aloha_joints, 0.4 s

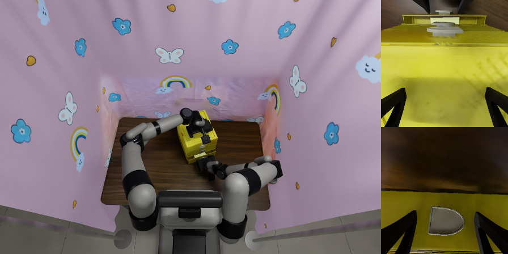R joints -46 41 -101 -93 -106 12 -34, 372 -87 41, 63 22 -75, -34 94 -1, 65. L joints -66 16 -71 -82 -24 -13 -77, 452 -55 233, 1 0 -100, -34 94 0, 89. Camera -118 -2 1292, 50 0 -86, 0 -100 0
[-1.150, 0.285, -1.238, -1.424, -0.423, -0.219, -1.343, 0.98, -0.801, 0.712, -1.771, -1.622, -1.853, 0.201, -0.588, 0.73]

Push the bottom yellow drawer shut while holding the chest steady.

[-1.143, 0.282, -1.235, -1.412, -0.414, -0.229, -1.345, 1.00, -0.805, 0.660, -1.726, -1.566, -1.826, 0.159, -0.555, 0.74]
